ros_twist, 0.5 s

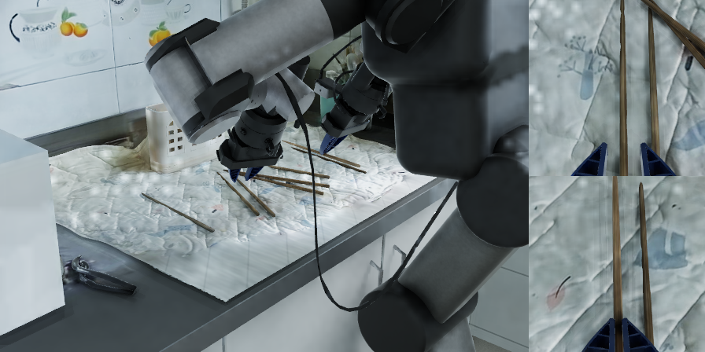R 347 -164 43, 57 -5 -82, -10 -99 -1, 5. L 357 101 54, 52 -25 -82, -44 -90 0, 21. Camera -484 978 547, 62 -69 -37, -75 -67 0

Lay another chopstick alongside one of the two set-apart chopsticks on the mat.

right_twist: {linear: {x: 0.000, y: 0.002, z: -0.039}, angular: {x: -0.01, y: 0.01, z: 0.01}}
right_gripper: {position: 0.017}
left_twist: {linear: {x: 0.019, y: -0.008, z: -0.063}, angular: {x: 0.00, y: 0.00, z: 0.00}}
left_gripper: {position: 0.022}
